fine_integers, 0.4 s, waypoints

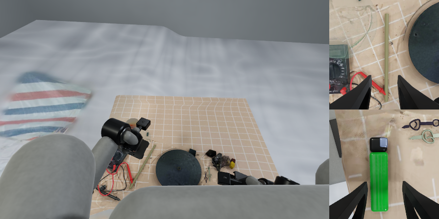R 276 -194 23, 10 40 -91, 98 -22 1, 45. L 401 163 139, 29 -14 -95, -43 -90 0, 33. Base. Camera 63 61 738, 69 0 -73, -1 -100 0
27589,-19447,2319,-22170,-17829,-4846,4474,40065,16273,13937,29597,-6646,4821,3309,0,0,0

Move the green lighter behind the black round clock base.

27677,-19364,1770,-22165,-17827,-4854,32,40059,16270,13930,29611,-6644,4832,3341,-13,1,0
